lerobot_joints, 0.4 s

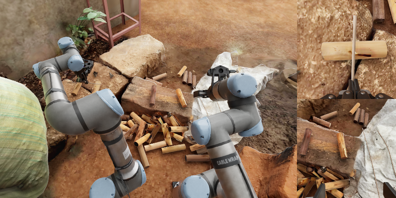R joints -73 -53 -112 -77 81 15, 373 -277 442, 50 -1 -87, 0 -100 1, 88. L joints -61 -117 -75 -82 87 129, 651 396 218, -1 -8 -100, -98 18 0, 4. Camera -103 31 1100, 57 -4 -82, -3 -100 3
{"right_j1.pos": -72.5, "right_j2.pos": -52.7, "right_j3.pos": -111.6, "right_j4.pos": -77.1, "right_j5.pos": 81.1, "right_j6.pos": 14.8, "right_grip.pos": 100, "left_j1.pos": -61.1, "left_j2.pos": -116.5, "left_j3.pos": -74.5, "left_j4.pos": -81.9, "left_j5.pos": 86.5, "left_j6.pos": 128.9, "left_grip.pos": 5}

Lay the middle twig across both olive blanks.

{"right_j1.pos": -72.5, "right_j2.pos": -52.7, "right_j3.pos": -111.6, "right_j4.pos": -77.1, "right_j5.pos": 81.1, "right_j6.pos": 14.8, "right_grip.pos": 100, "left_j1.pos": -61.1, "left_j2.pos": -117.3, "left_j3.pos": -77.5, "left_j4.pos": -78.4, "left_j5.pos": 86.6, "left_j6.pos": 129.0, "left_grip.pos": 0}
